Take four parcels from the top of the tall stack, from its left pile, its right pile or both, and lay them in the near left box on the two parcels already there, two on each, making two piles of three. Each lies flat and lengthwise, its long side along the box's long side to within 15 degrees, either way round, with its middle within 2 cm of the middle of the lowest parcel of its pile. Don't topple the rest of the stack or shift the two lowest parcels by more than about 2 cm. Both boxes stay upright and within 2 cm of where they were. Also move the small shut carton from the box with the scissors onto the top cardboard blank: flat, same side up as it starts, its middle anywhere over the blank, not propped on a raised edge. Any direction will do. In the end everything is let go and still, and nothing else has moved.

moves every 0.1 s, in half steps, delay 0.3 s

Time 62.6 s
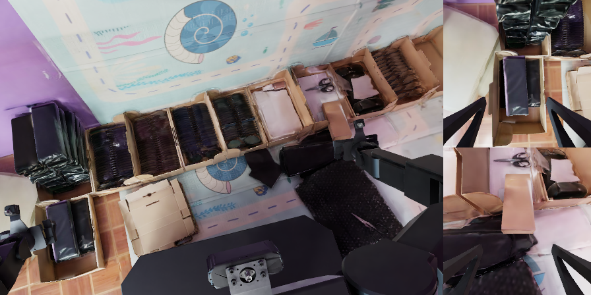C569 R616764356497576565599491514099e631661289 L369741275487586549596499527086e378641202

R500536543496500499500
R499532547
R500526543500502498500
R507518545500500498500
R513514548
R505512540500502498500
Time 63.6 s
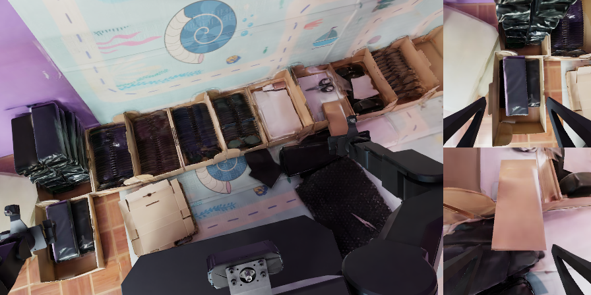C569 R616776364497580560599493515099e619672295 L369741275487586549596499527086e378641202

R492502525
R496502526
R498502526
R499496522
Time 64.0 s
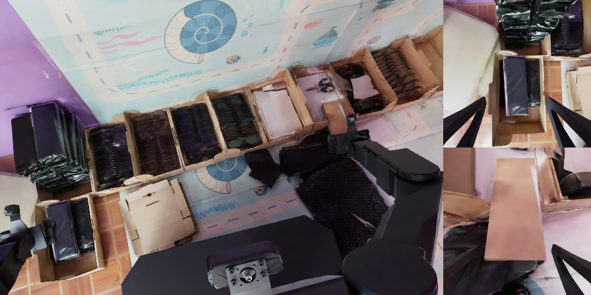C569 R617779366498580560599492514099e615674297 L369741275487586549596499527086e378641202

R498490518
R498488516
R496488516
R496488516
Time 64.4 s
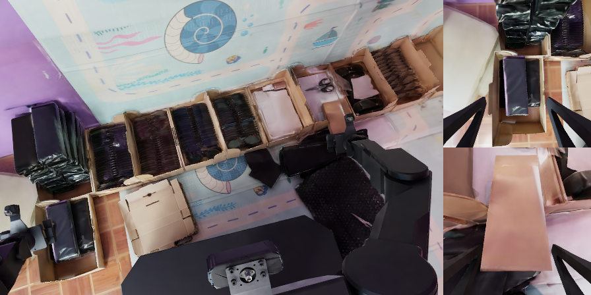C569 R617781367498580560599492514099e611677298 L369741275487586549596499527086e378641202

R494488515
R495490513
R497496505
hold
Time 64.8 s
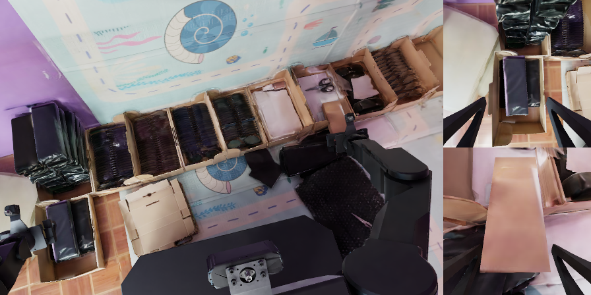C569 R617780368498579561599492514099e611677298 L369741275487586549596499527086e378641202

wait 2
R498500500500500500492
R498500501500500500492
R498500500500498500485
R500500500500500500485
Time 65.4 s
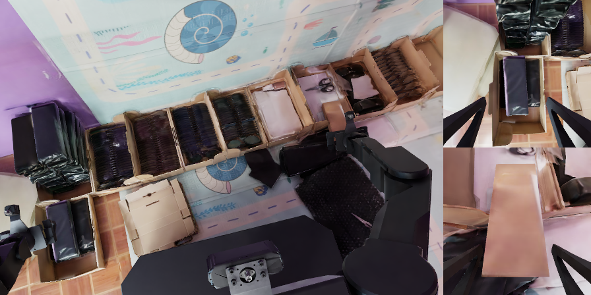C569 R617779369498579561599492514097e611676298 L369741275487586549596499527086e378641202

R500500502500500500485
R498500501502500500485
R498500501502500500485
R498500500500500500485
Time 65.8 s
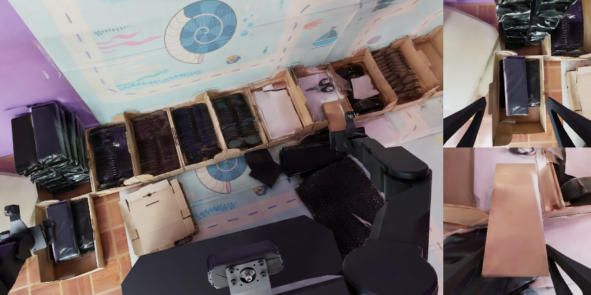C569 R617779369498579561599492514075e611676298 L369741275487586549596499527086e378641202

R498500500500500500485
R498500500500500500492
R502500500500500500492
R502500500500500500492
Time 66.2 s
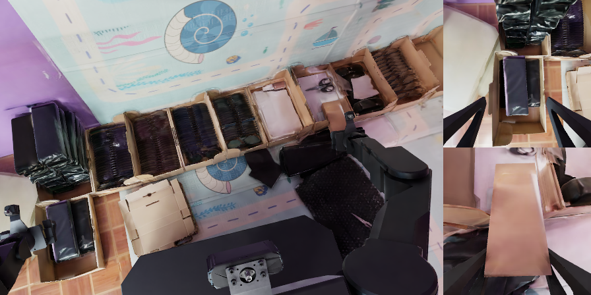C569 R616779369498579561599492514066e611676298 L369741275487586549596499527086e378641202

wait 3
R497468495
R497434489
R478404480501490506490
R470394478502486507490
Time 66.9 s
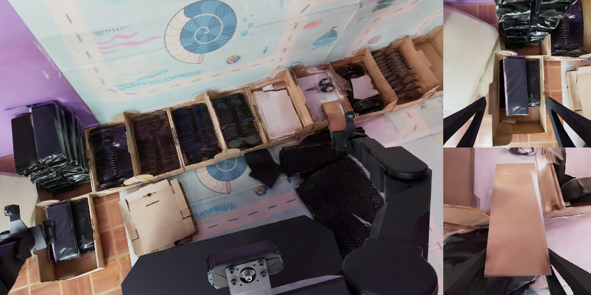C569 R617779369499579561599491513066e613674298 L369741275487586549596499527086e378641202

R439424473502478509490
R419452468504470509490
R430470466502472507490
R432474465501474506490
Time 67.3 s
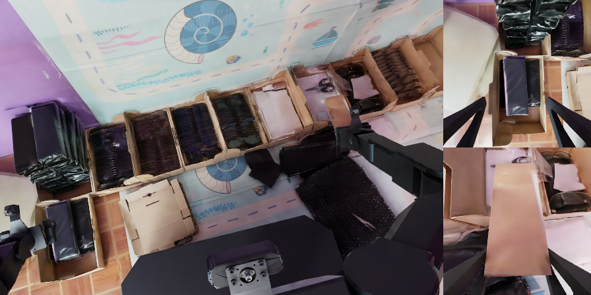C569 R614763367496578562598492517066e626662295 L369741275487586549596499527086e378641202

R449466471503476503490
R453468474505476503490
R445472472505474505490
R442472469503474505490
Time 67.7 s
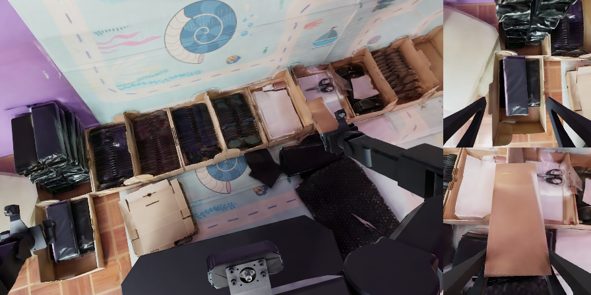C569 R598758361480577560593496536066e630658293 L369741275487586549596499527086e378641202

R446472470503476505490
R447472471503474505490
R448476469503474505490
R447476471503476503490
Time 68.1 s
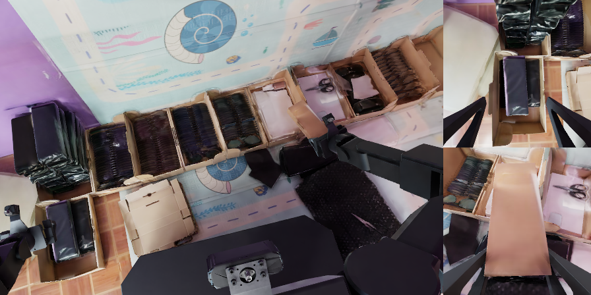C569 R585754355467575558585498552066e631656293 L369741275487586549596499527086e378641202

R446478468503476503490
R442478467503474505490
R439482464501476504490
R438484466501476502490
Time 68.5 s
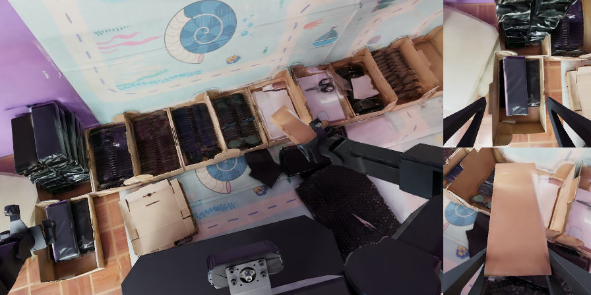C569 R572750350454572552574499567066e631655294 L369741275487586549596499527086e378641202

R431486462501474502490
R425488461501474504490
R422490458501474504490
R426492459499474504490
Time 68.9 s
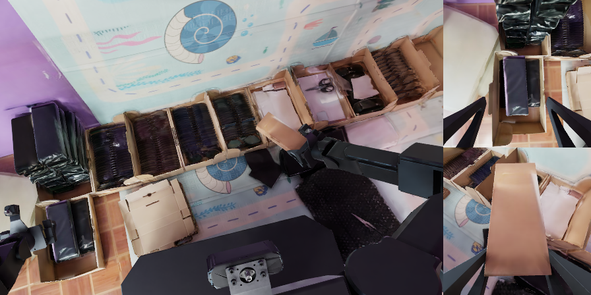C569 R562747344446571545563499578066e630654295 L369741275487586549596499527086e378641202

R428494460499474504490
R430494460501476502490
R430496458500476502490
R431498454500476502490
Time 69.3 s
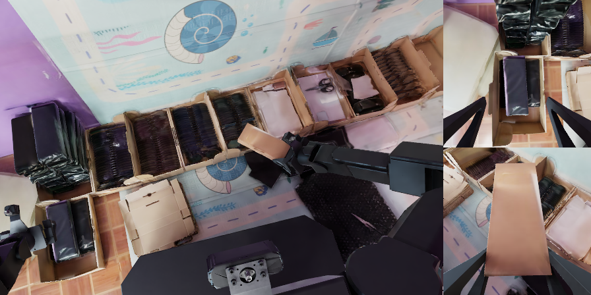C569 R548746336437569535548500588066e626656298 L369741275487586549596499527086e378641202

R432498459500476502490
R432500457500476502490
R434500459500476500490
R433500455500476500490
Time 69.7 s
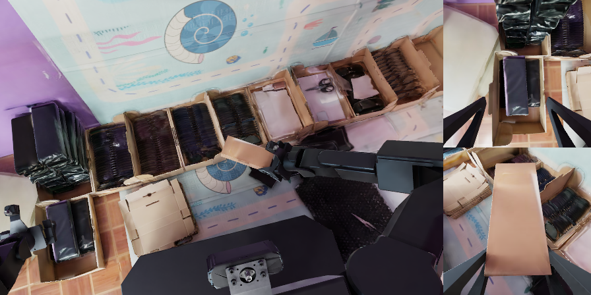C569 R535746329432569525534500594066e621659301 L369741275487586549596499527086e378641202

R431500454500476500490
R433500455500478502490
R432502457500478502490
R434502457500476500490
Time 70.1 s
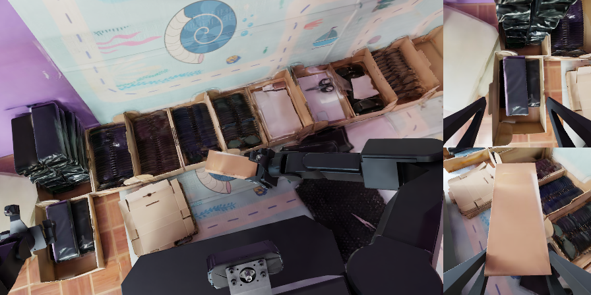C569 R523747321429569514519500598066e614662305 L369741275487586549596499527086e378641202

R438504460500476500490
R437508464500480500490
R442516469502482499490
R442518467502482499490
